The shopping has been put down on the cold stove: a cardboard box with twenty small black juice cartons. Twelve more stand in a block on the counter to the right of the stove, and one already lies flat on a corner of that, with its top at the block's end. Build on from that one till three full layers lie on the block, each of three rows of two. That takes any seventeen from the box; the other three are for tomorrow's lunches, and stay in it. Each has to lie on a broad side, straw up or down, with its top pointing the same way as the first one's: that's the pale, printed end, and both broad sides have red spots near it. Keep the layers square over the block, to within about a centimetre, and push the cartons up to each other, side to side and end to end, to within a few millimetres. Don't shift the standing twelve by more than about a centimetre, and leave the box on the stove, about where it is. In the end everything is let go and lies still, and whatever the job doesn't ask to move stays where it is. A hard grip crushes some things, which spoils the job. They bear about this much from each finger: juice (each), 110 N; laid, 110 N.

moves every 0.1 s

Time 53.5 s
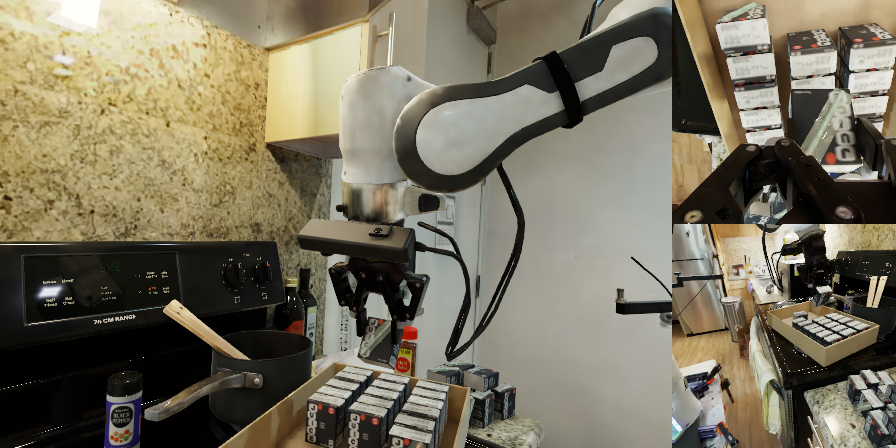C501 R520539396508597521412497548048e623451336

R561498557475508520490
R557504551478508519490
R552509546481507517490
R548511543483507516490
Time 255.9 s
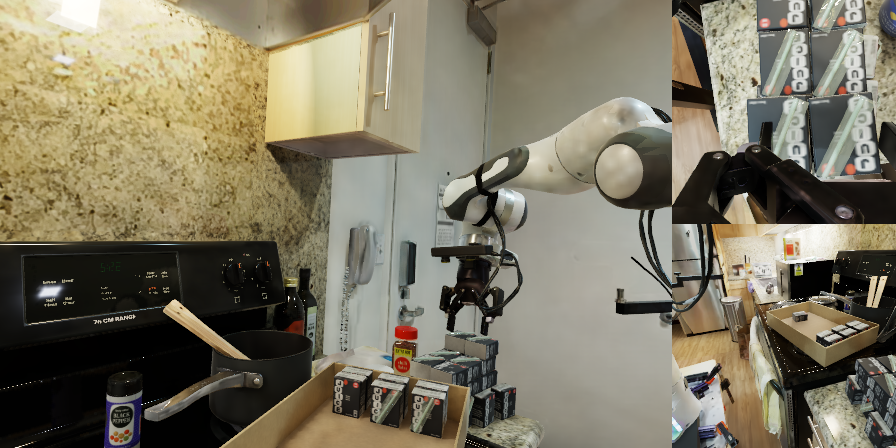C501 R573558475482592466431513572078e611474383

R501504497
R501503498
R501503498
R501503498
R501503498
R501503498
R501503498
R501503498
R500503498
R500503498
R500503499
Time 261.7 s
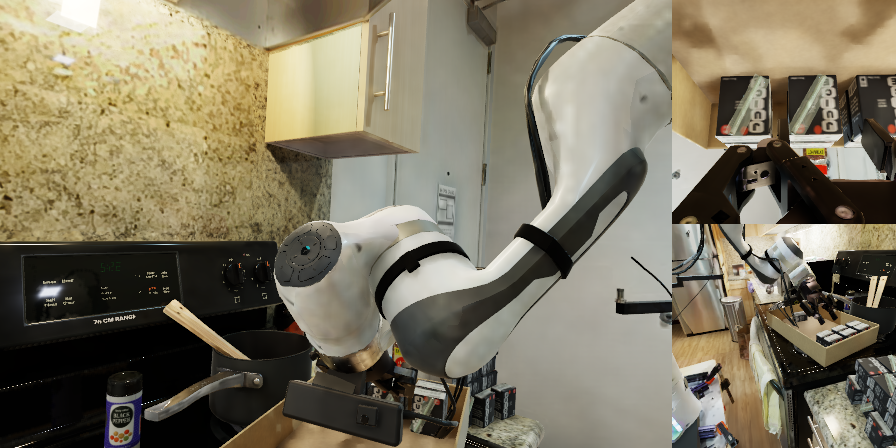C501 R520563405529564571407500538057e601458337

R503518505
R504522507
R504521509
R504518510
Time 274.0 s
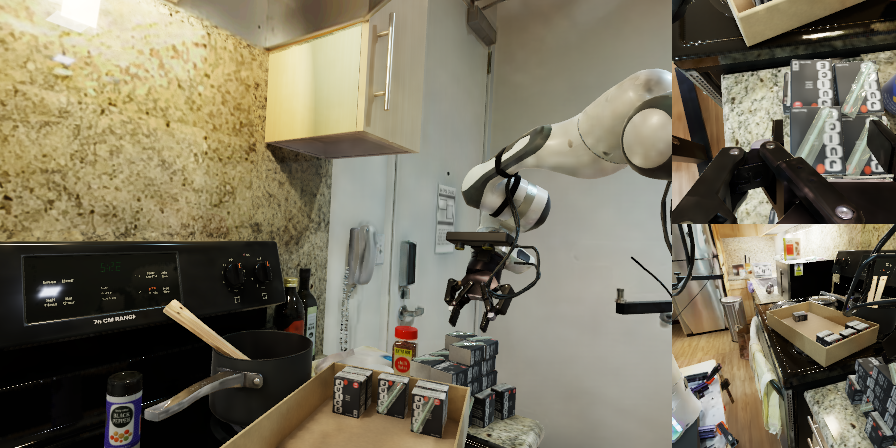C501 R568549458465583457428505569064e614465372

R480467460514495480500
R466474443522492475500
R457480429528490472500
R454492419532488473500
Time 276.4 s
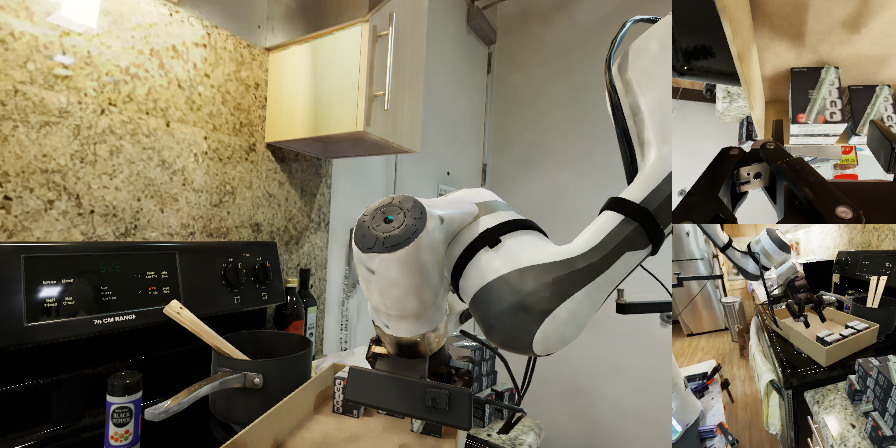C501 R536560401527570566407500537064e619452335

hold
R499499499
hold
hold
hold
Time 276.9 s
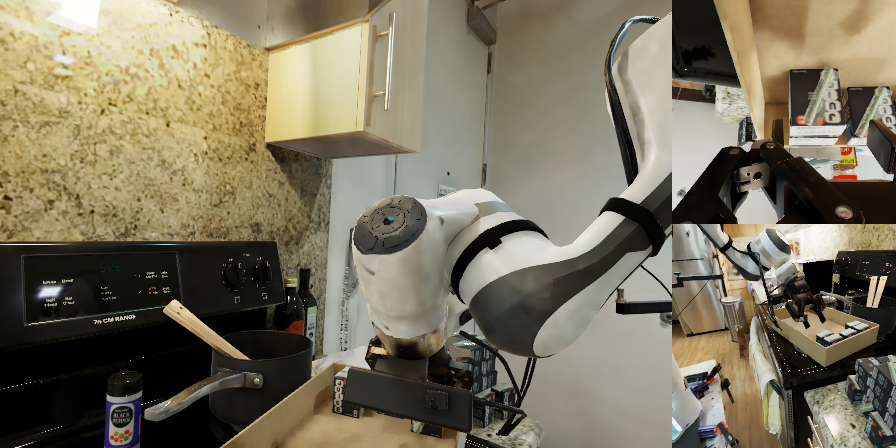C501 R536561401527570566407500537064e619452335

hold
R500505501
R500511502
R500516503
R501520504
R502519505
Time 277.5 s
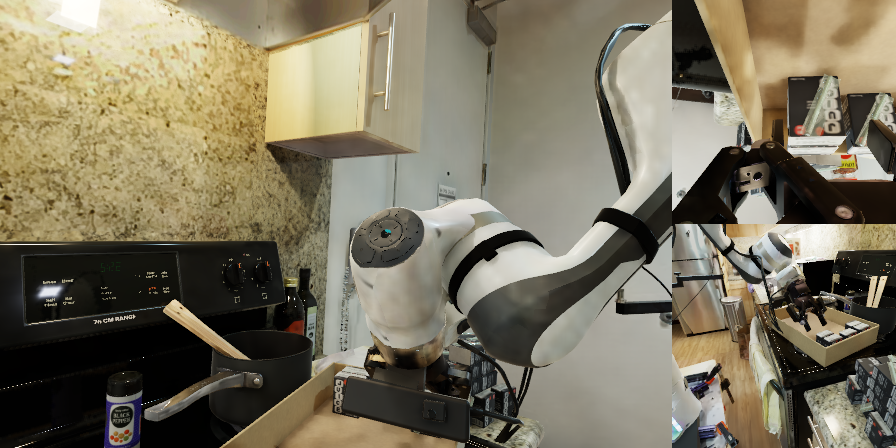C501 R536564402527570566407500537064e617452336

R503517505
R504513505
R504509505
R504506503
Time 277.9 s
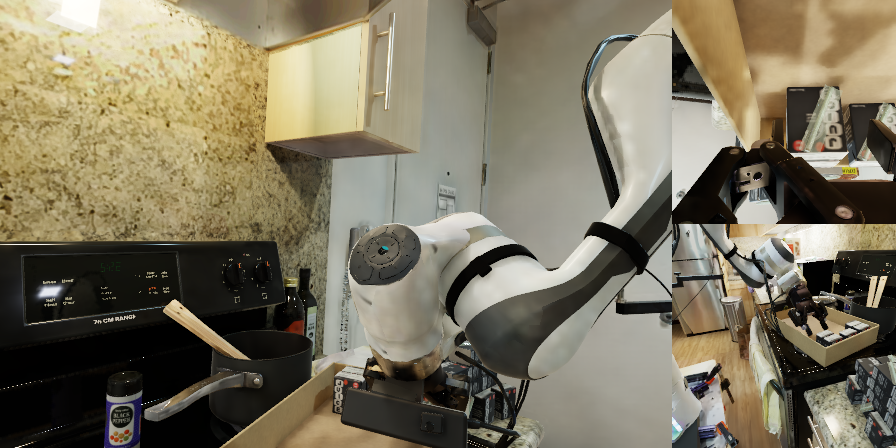C501 R536567403527570566407500538064e615453337

R504504502
R504503501
R504503500
R503503500
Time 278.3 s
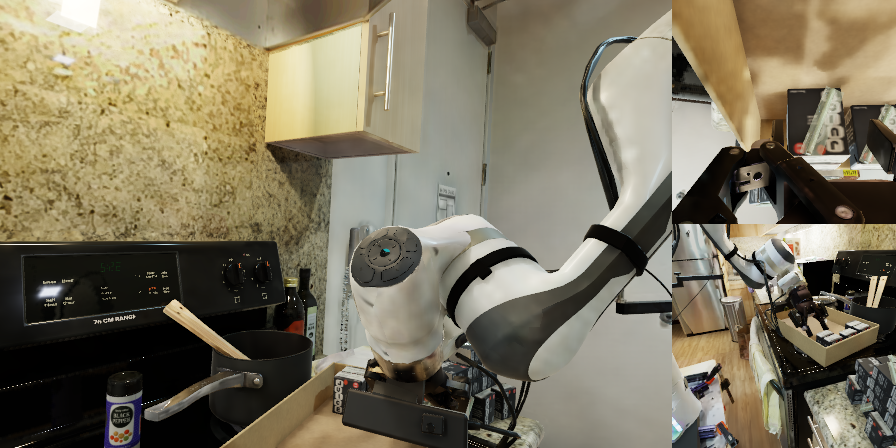C501 R537568404527570566407500537064e615453337

R503501500
hold
hold
R500498498
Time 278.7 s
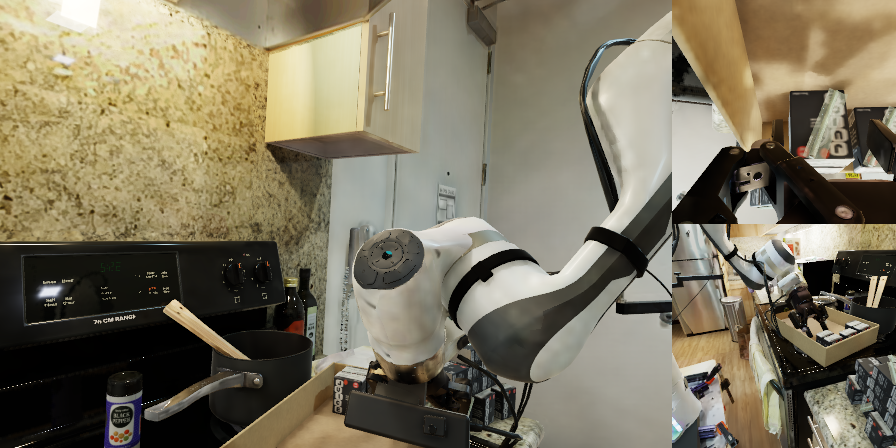C501 R537569404527570566407500538064e615453337

R500498498
R500498499
R501498499
R501498500
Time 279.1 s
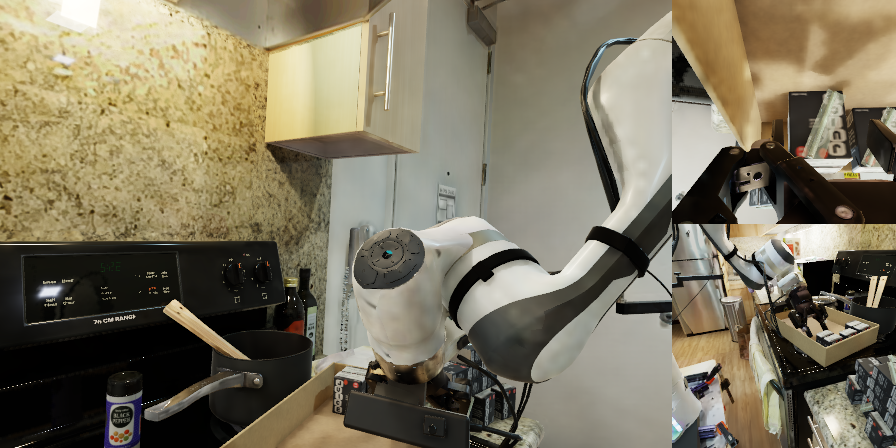C501 R537568404527570566407500537064e615453337

R501498500
hold
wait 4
R501501502
R502501504
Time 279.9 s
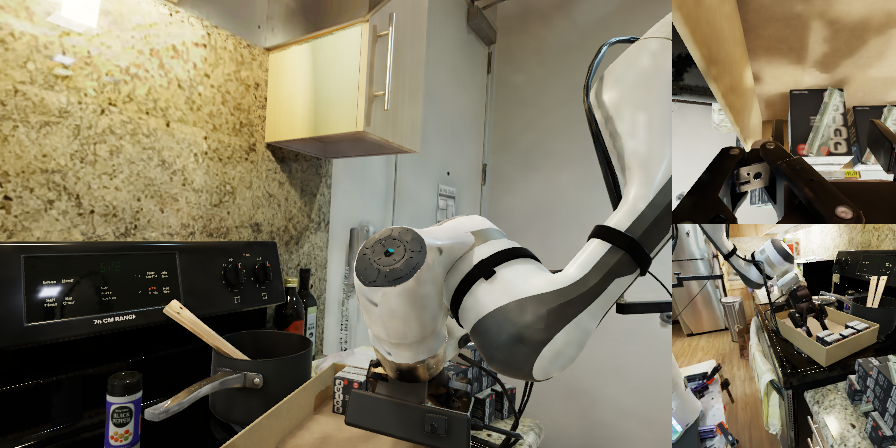C501 R537568404527570566407500537064e615453337

R503502506
R503503508
R503504511
R504505513
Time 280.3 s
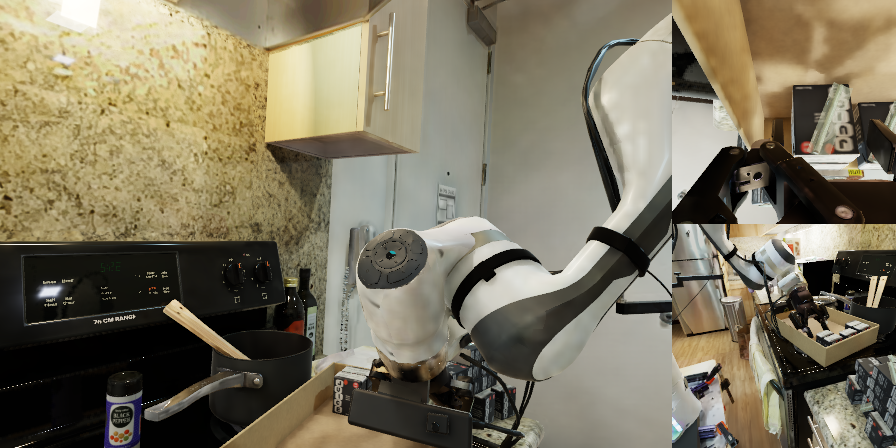C501 R538568406527570566407500538064e615453337

R502504510
R501504508
R499503504
R497503501
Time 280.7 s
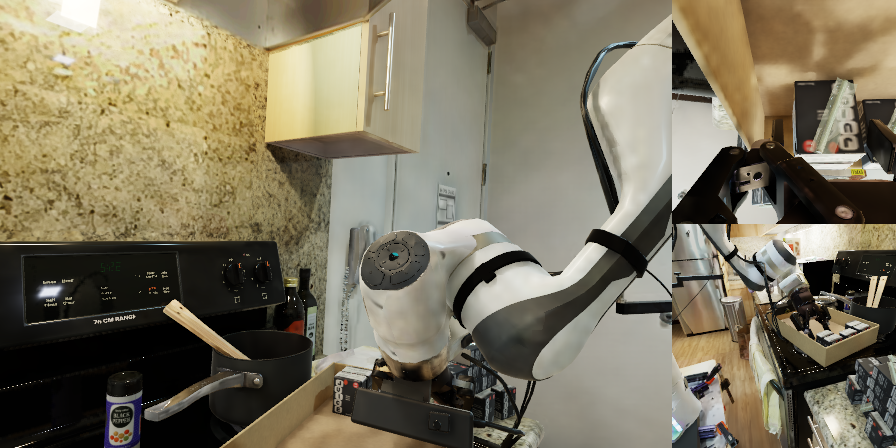C501 R539569407527570566408500538064e616453337

R497502500
R496502499
R496502499499499500473
R496502499499499500473
R496502499499499500477
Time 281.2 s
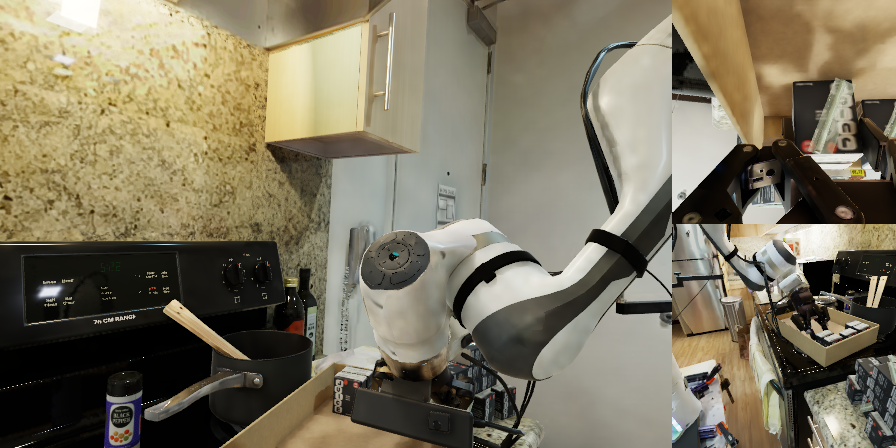C501 R539569407527570566407500538050e616453337

R497502499499499500486
R498502499499500500489
R498502499499500500489
R498502499499500500489
R498502499
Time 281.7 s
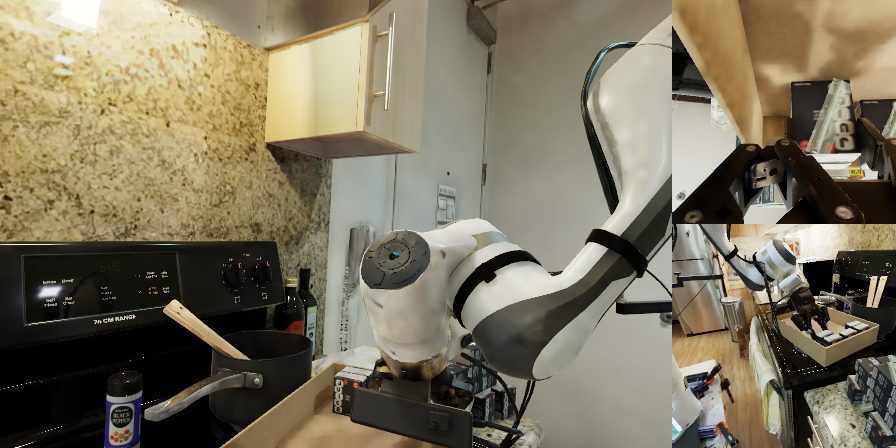C501 R539569407527570566407500538048e616453337

R498502499
R498502499
R498502499
R490492495500500501490
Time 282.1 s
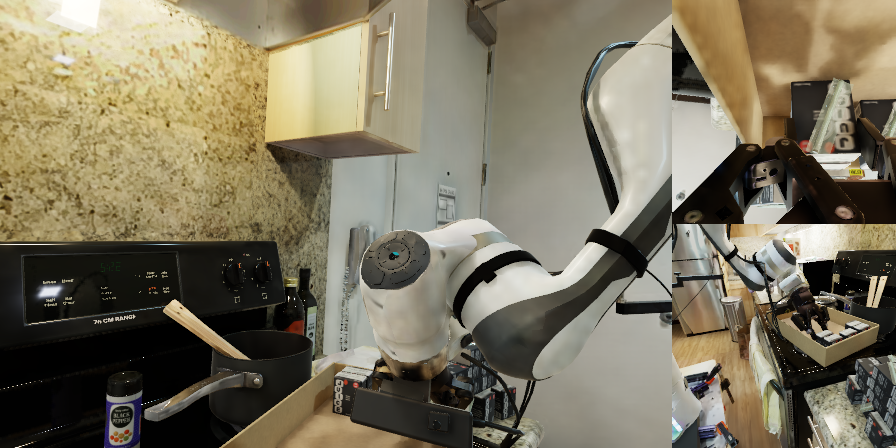C501 R539569407527570566407500538048e616453337

R482482491500500503490
R482470488498501504490
R485459489496502504490
R493443497488505506490
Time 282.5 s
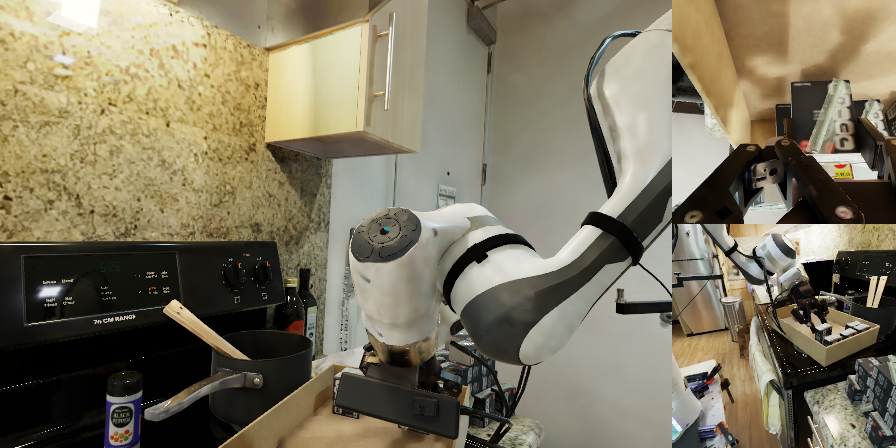C501 R533564403524574563407497538048e617452337

R499430503480508508490
R505426520468512512490
R510427536459516515490
R516438554456518518490
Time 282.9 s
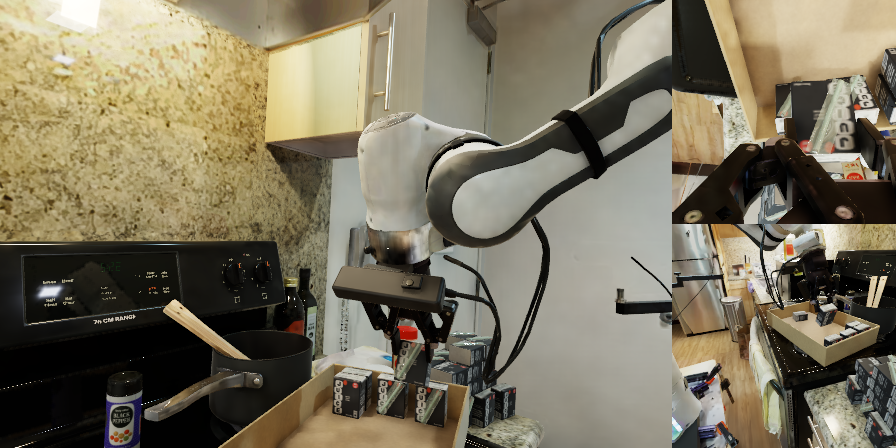C501 R533546407518593531413501550048e625451337

R518449565455518519490
R518466571459517519490
R516479574463516517490
R512492572469513514490
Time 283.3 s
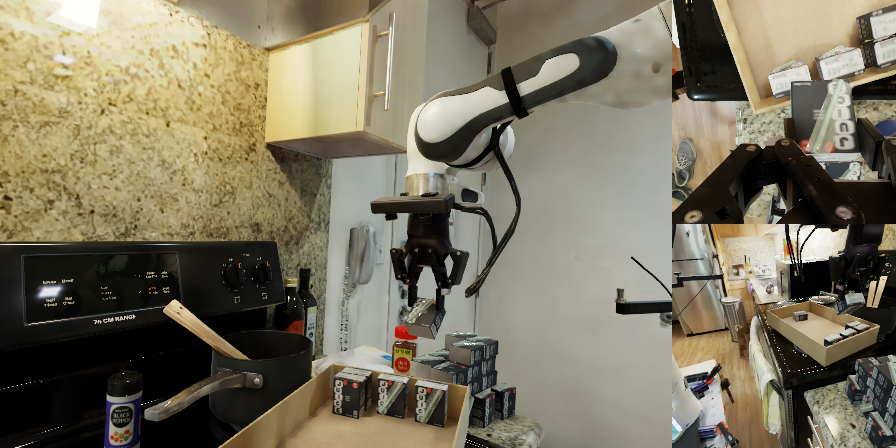C501 R541534428498599488423506563048e621453347

R510500569473511512490
R510506566476509510490
R512509565478508509490
R514511561481507508490
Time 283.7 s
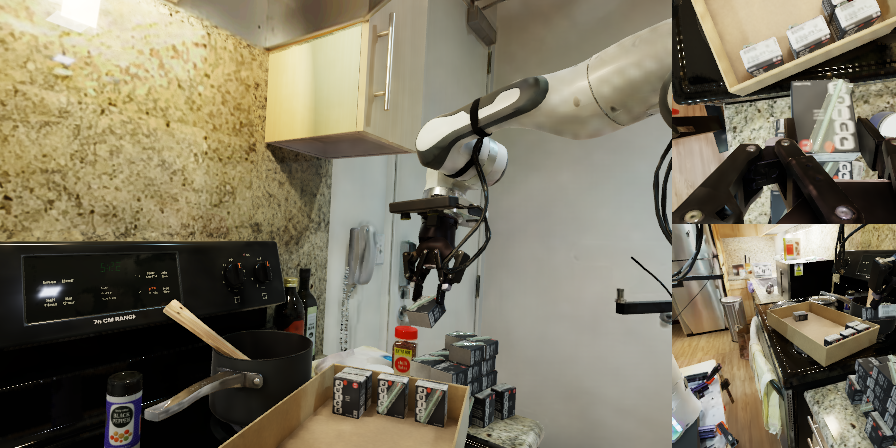C501 R545536447482592466429512570048e611461363

R516513556483506507490
R515514548485504506490
R514514540486503505490
R512514532488501503490
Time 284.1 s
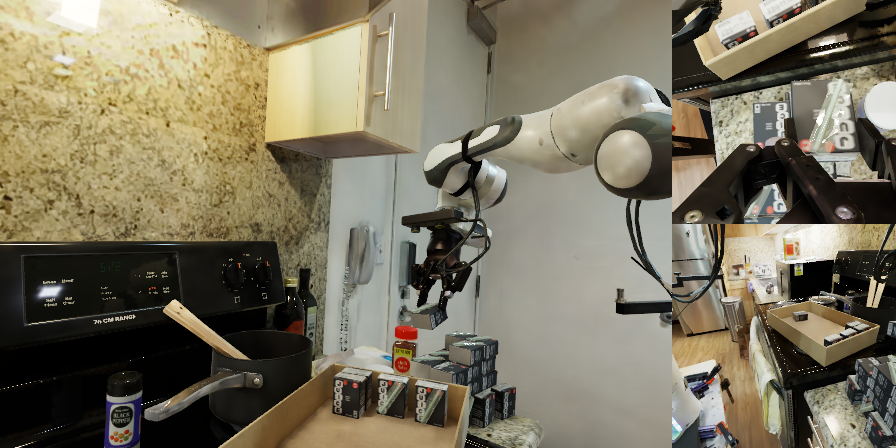C501 R550542462473586456432515572048e607473379

R511514526489500503490
R508512518491499502490
R507509512492499501490
R505503506493500501490
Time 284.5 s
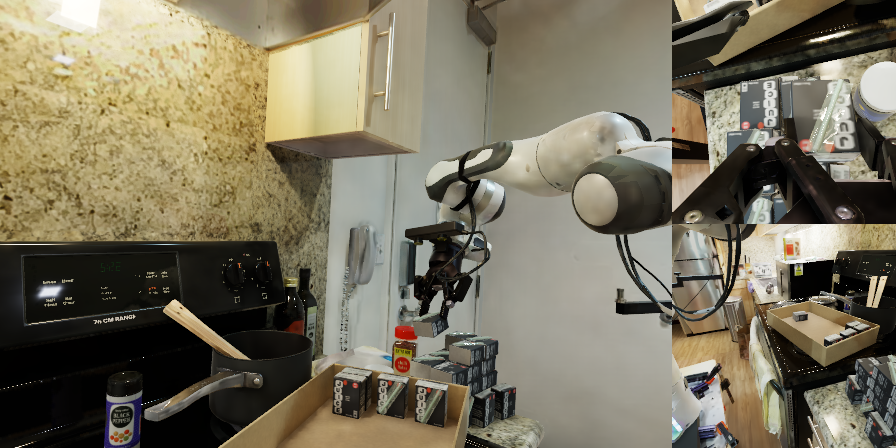C501 R553548468472582451432518571048e606482389

R503497501495500500490
R502493498495500500490
R502491496496500500490
R502491496496500500490
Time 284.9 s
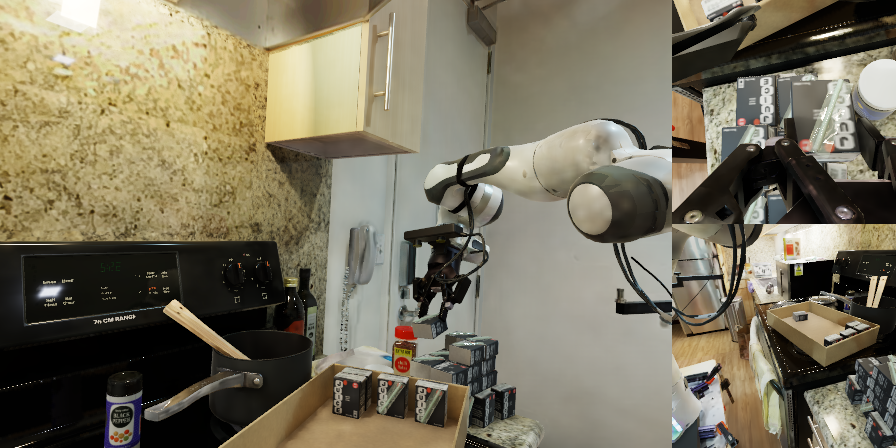C501 R552549469472582450431519570048e606484391

R503492496496501500490
R503494497496501500490
R503497499497502500490
hold
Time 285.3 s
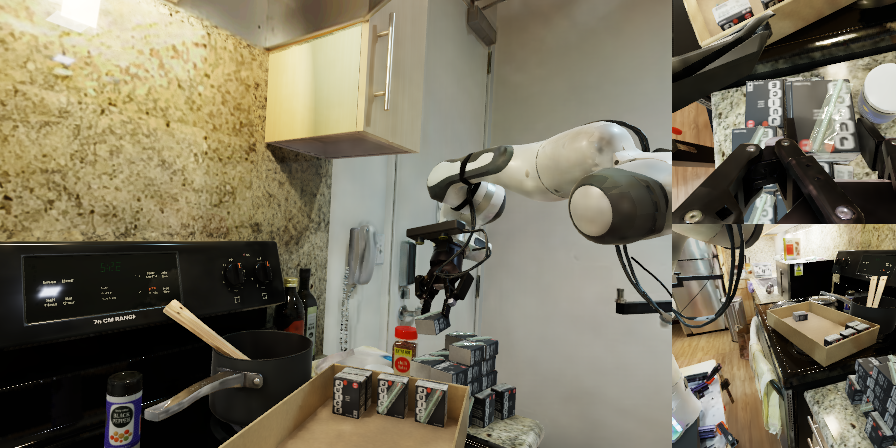C501 R554547469472580448431521569048e607485392

hold
R497500499
R497500499
R499499499
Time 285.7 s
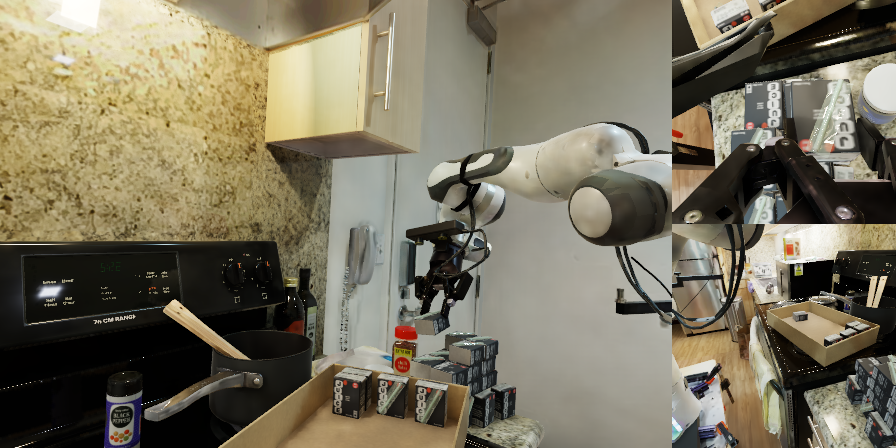C501 R553547469471580447432521570048e607486392

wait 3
R503507498
R505515497
R508522498
R510527498
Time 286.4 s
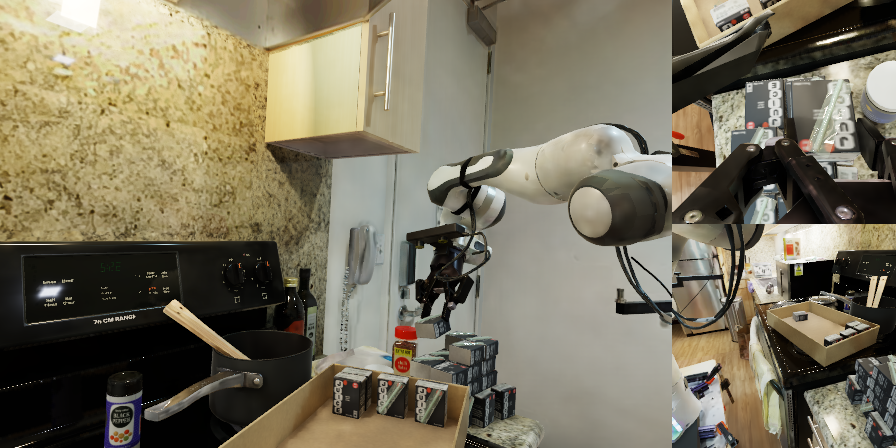C501 R554550468471579447432522570048e607486392

R513525500
R515522501
R516516503
R517511505503498500490
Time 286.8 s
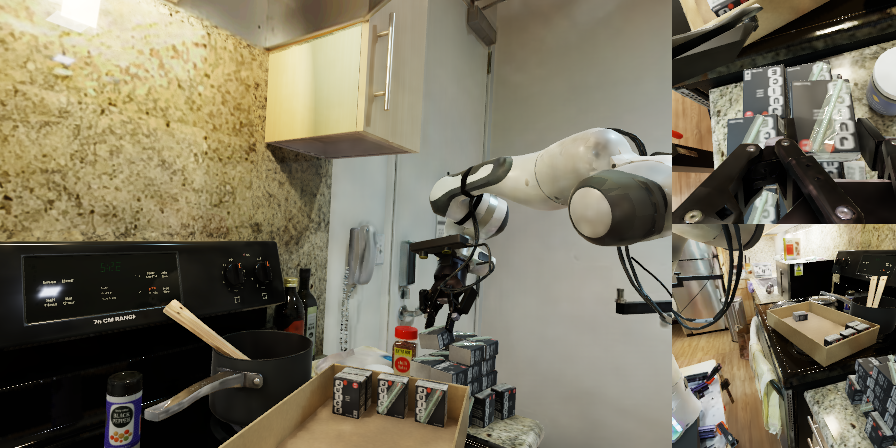C501 R556555468470579446433523570048e608485392

R515508505503498500490
R514506506503498500490
R511506504502498499490
R509506503502498499490
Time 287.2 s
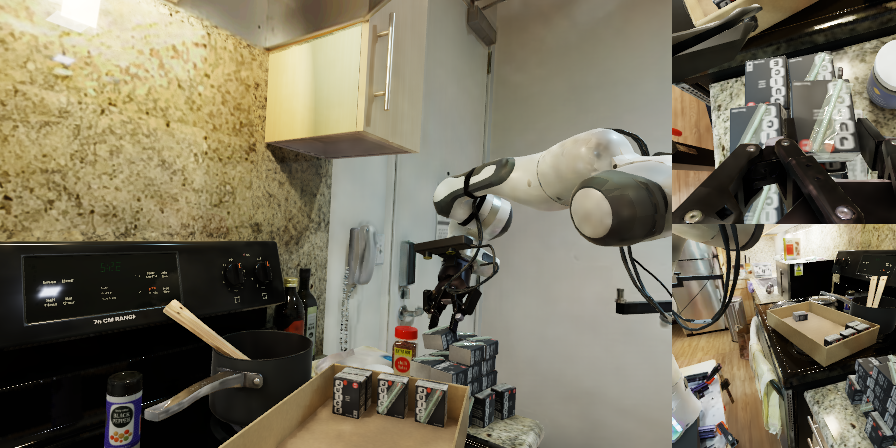C501 R558555469470579447433522571048e608486393

R507506502502498499490
R506506502502498499490
R506506502502498499490
R506505502502498499490
R506505502502498499490
R505504502
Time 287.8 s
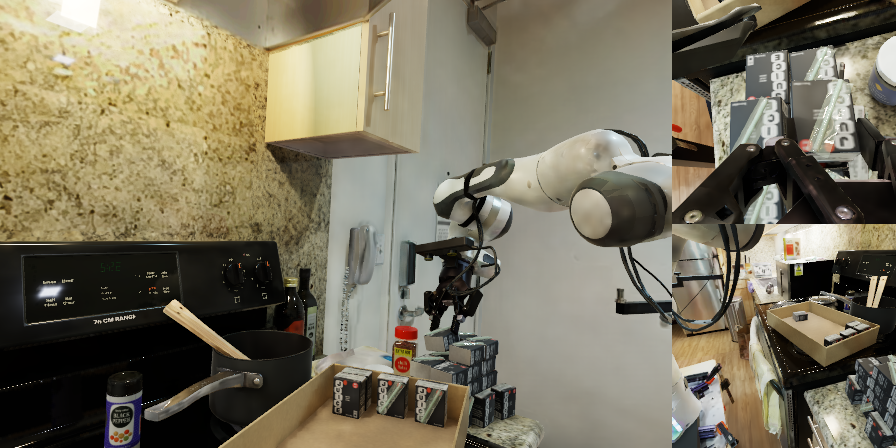C501 R559556470471579447432522570048e608486393

R503503501
R502502500
hold
hold
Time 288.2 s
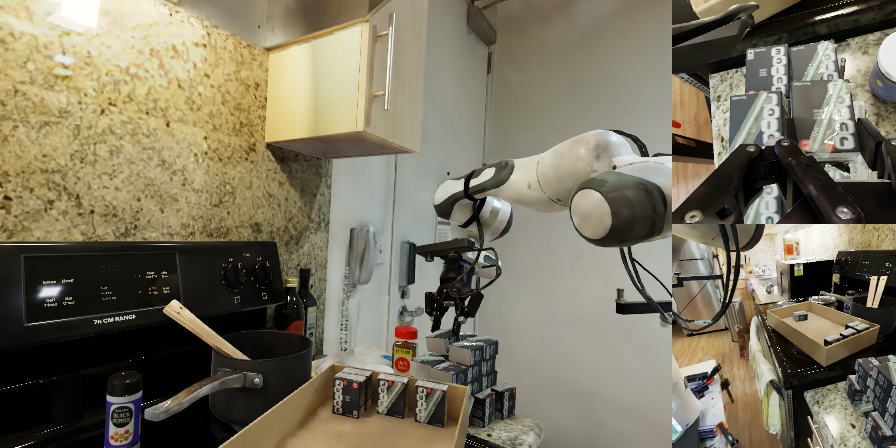C501 R560557470471580447432521570048e608486393

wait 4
R500498499
R500498499
R500498499500500500516
R500498499500500500516
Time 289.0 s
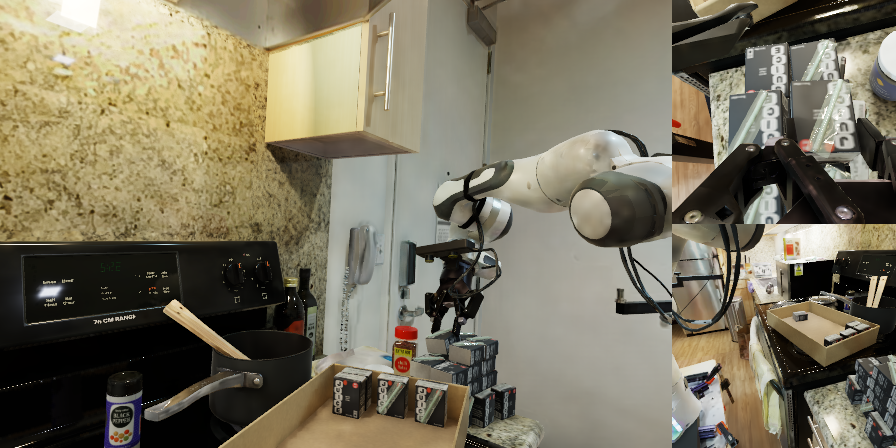C501 R560557470472580447432521570053e608486393

R500498499500500500516
R500499499500500500507
hold
R500502498
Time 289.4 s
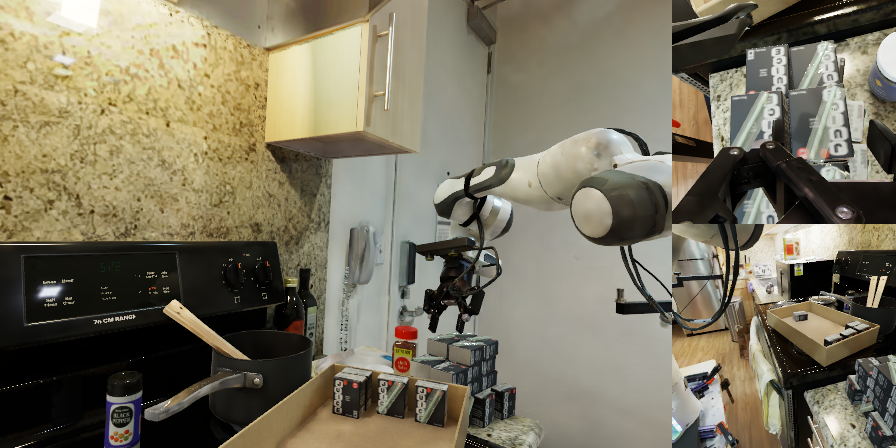C501 R560556470471580448432521570064e608485392

R500502499
hold
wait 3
R496502497
R493504494
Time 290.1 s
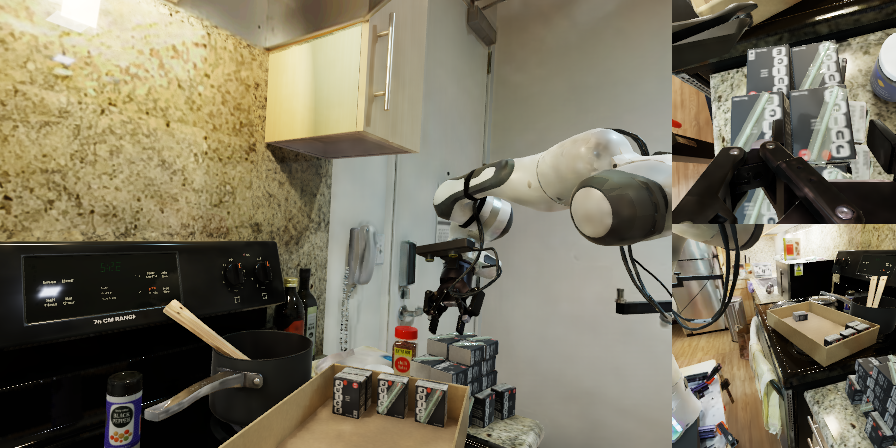C501 R560557470472580447432522570064e608485392

R492505493
R492505493
R497503493
R501501494
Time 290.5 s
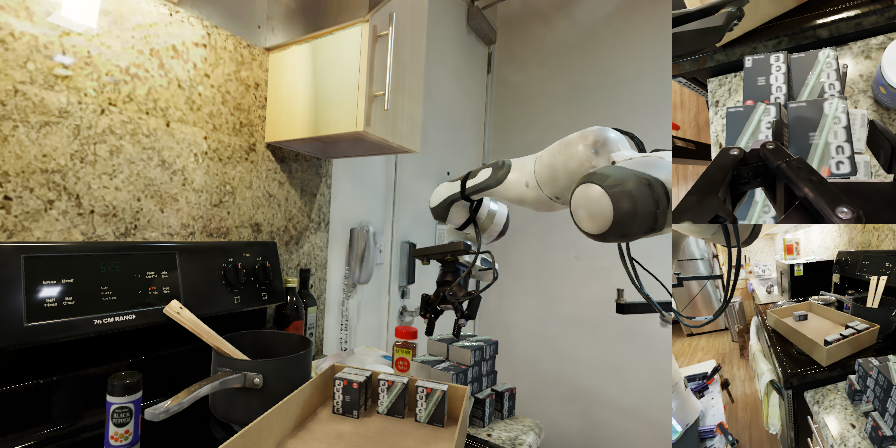C501 R558558468472580447431522569064e607484391

R505499493
R507498493
R507498493
R506499493
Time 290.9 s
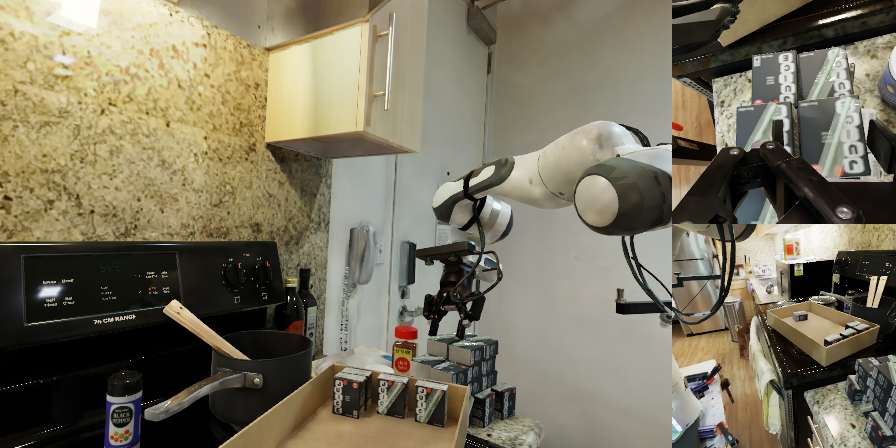C501 R560558466472580447432522570064e608482389

R504499494
R502500495
R502500496
R502500497
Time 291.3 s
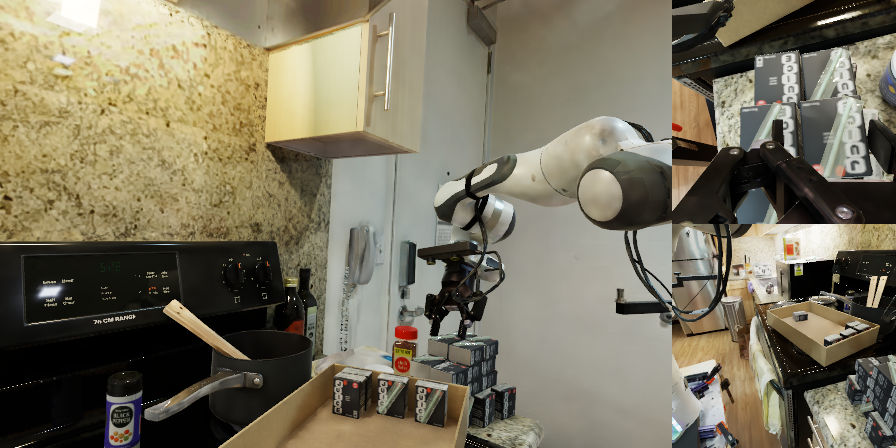C501 R560558466471580448432521570064e608480388

R502500497
R502500497
R501500498
hold
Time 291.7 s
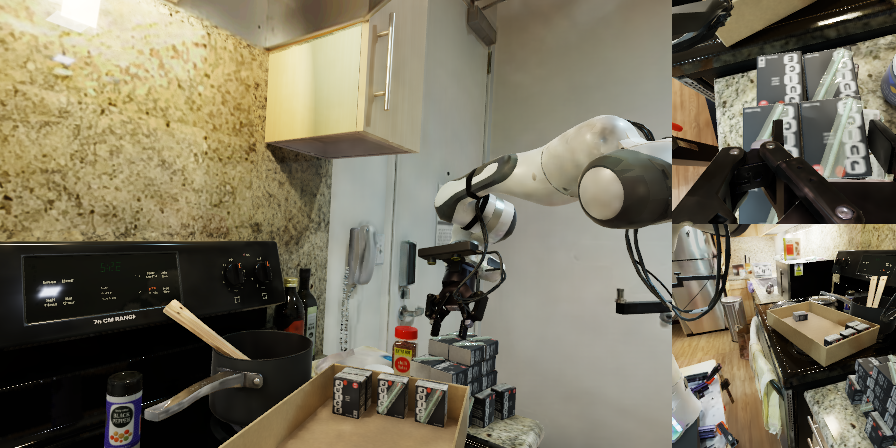C501 R560558465471580448432521570064e608480388

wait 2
R497499504
R493497509
R492489510
R491480511
R490470507503499497500
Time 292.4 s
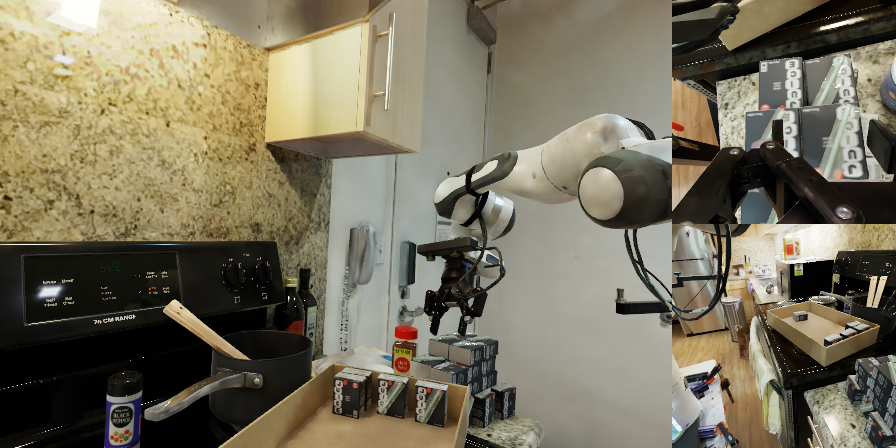C501 R560555465472580448431521569064e608479387

R490464504506499495500
R485463492512497489500
R479462480517495485500
R467468464525492480500
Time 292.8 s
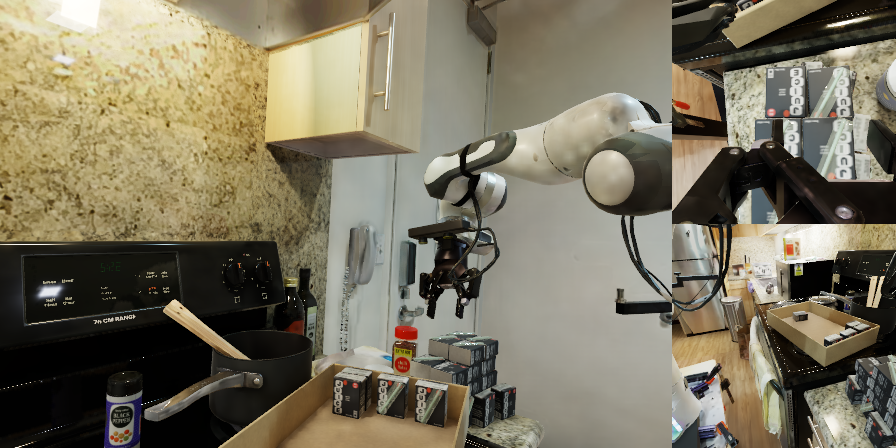C501 R557546463484589457429520567064e606474380

R458474449530490477500
R453485436532488477500
R452494428531486479500
R454506426530486483493
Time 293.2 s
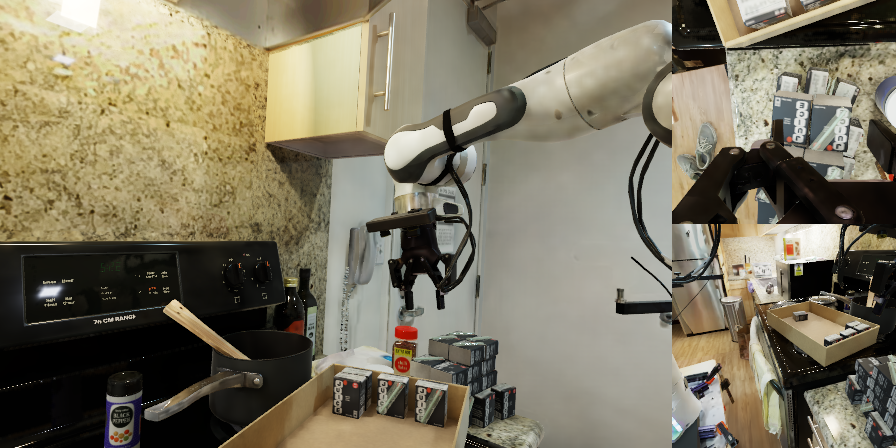C501 R543540446514598488423519561063e605461359

R457513428529485486493
R459520431528485489500
R460523434527485492500
R462528441526486496500
